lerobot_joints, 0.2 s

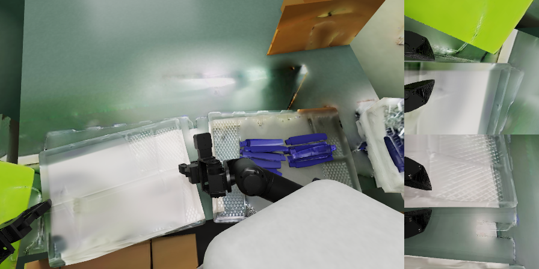R joints -20 -16 55 -105 -86 32 -67, 366 88 28, 44 28 -85, 10 -96 -27, 31. L joints 17 98 -47 -83 115 -8 -24, 321 611 29, 60 -14 -79, 13 -95 27, 32. Camera 162 71 859, 35 -7 -93, -19 -98 0
{"right_j1.pos": -19.5, "right_j2.pos": -15.8, "right_j3.pos": 54.6, "right_j4.pos": -105.5, "right_j5.pos": -85.6, "right_j6.pos": 31.7, "right_j7.pos": -66.7, "right_grip.pos": 33, "left_j1.pos": 16.7, "left_j2.pos": 98.0, "left_j3.pos": -47.1, "left_j4.pos": -83.0, "left_j5.pos": 114.7, "left_j6.pos": -8.1, "left_j7.pos": -23.6, "left_grip.pos": 34}

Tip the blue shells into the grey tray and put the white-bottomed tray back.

{"right_j1.pos": -20.6, "right_j2.pos": -16.7, "right_j3.pos": 52.7, "right_j4.pos": -108.8, "right_j5.pos": -89.1, "right_j6.pos": 33.3, "right_j7.pos": -70.1, "right_grip.pos": 35, "left_j1.pos": 16.3, "left_j2.pos": 102.4, "left_j3.pos": -48.9, "left_j4.pos": -85.5, "left_j5.pos": 117.6, "left_j6.pos": -8.6, "left_j7.pos": -24.6, "left_grip.pos": 35}
